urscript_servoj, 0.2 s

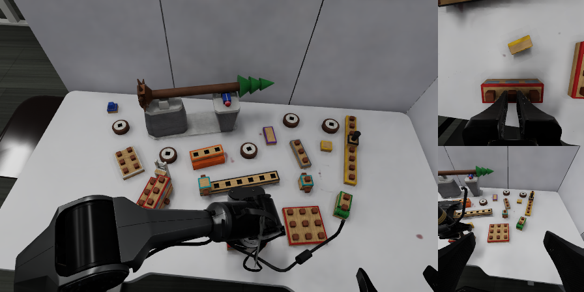R joints -4 0 -25 14 57 -14, 118 -274 240, 90 13 -42, 13 -99 -2, 100. L joints -64 121 -85 10 57 -80, 209 -55 44, 12 2 -99, 19 -98 0, 13. Camera 13 -10 697, 57 6 -82, 11 -99 0
servoj([-0.0785, 0.0077, -0.4310, 0.2513, 0.9898, -0.2518]) # right
rq_move(0) # right
servoj([-1.1187, 2.1162, -1.4906, 0.1775, 0.9884, -1.4013]) # left
rq_move(222) # left

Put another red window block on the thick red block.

servoj([-1.1231, 2.1003, -1.5123, 0.1730, 1.0237, -1.3905]) # left
rq_move(255) # left
